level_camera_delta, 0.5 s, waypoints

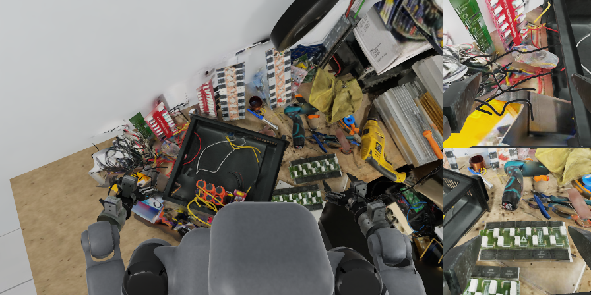R 385 1084 250, -21 59 78, 96 -1 27, 88. L -274 1084 268, 22 57 79, 96 2 -28, 88. Camera 1267, -1 95 32, 100 1 0

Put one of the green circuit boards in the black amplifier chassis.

R486522489495464493494
